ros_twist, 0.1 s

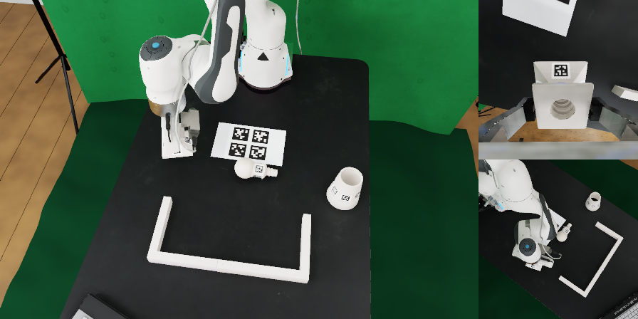R 336 -213 113, 1 0 -100, 97 24 1, 54. Camera 961 39 941, -56 -7 -83, -12 99 0

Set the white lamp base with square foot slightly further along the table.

twist: {linear: {x: 0.110, y: 0.052, z: -0.104}, angular: {x: -0.01, y: 0.04, z: -0.55}}
gripper: {position: 0.048}
